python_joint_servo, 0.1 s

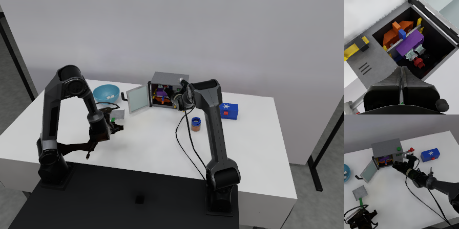R joints 21 129 -70 1 -25 46, 509 -51 136, 80 38 -47, 2 76 65, 0. L joints -54 115 -23 -74 -55 8, 288 212 88, 77 25 -59, -28 96 4, 20. Camera -498 -229 888, 75 13 -65, 18 -98 0
right.servo_j([0.369, 2.246, -1.222, 0.024, -0.435, 0.809])
right.gripper.move(0.000)
left.servo_j([-0.937, 2.004, -0.406, -1.287, -0.954, 0.147])
left.gripper.move(0.020)

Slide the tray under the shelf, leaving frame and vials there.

right.servo_j([0.364, 2.234, -1.211, 0.027, -0.449, 0.813])
left.servo_j([-0.834, 2.100, -0.452, -1.300, -0.989, 0.070])
left.gripper.move(0.000)
